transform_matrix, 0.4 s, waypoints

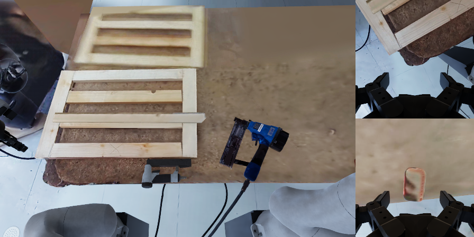R 250 -803 114, 1 0 -100, -11 -99 0, 84. L 273 619 317, 0 0 -100, -50 -86 0, 85. Camera -43 25 1069, 47 1 -88, -1 -100 -2
right matrix: 0.994 -0.109 0.005 0.250 -0.109 -0.994 0.000 -0.803 0.005 -0.001 -1.000 0.114; gripper: 0.084
left matrix: 0.865 -0.503 0.003 0.273 -0.503 -0.865 -0.002 0.619 0.004 0.000 -1.000 0.317; gripper: 0.085

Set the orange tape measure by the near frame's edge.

right matrix: 0.987 -0.162 -0.002 0.251 -0.162 -0.987 0.006 -0.809 -0.003 -0.006 -1.000 0.083
left matrix: 0.865 -0.503 0.004 0.274 -0.503 -0.865 -0.002 0.619 0.004 0.000 -1.000 0.317
